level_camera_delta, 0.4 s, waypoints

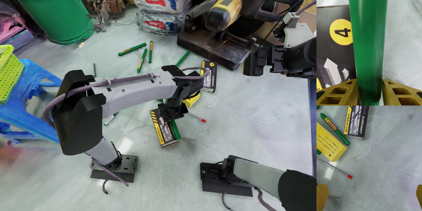R 304 299 273, 2 88 47, 100 1 -8, 94. L 32 518 221, -2 100 -2, 96 2 27, 24. Camera 618, -4 88 48, 100 5 0

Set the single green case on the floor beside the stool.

R500500500 L497470501501501500493
